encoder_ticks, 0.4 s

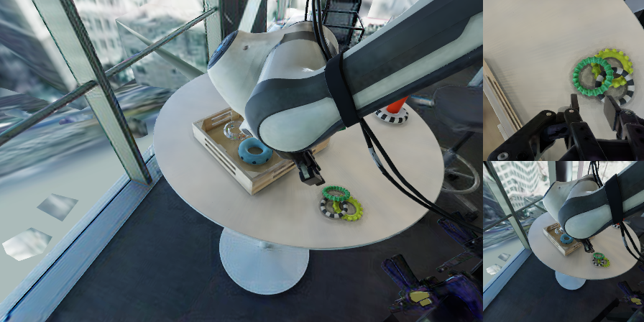R joints 24 41 8 -92 -23 99 -20, 506 202 71, -29 -53 -80, -89 46 1, 34. Camera 290 524 479, 60 -34 -73, -48 -88 1
2316,2518,2138,1001,1789,3174,1820,34

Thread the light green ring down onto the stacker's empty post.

2335,2505,2131,954,1796,3123,1886,35
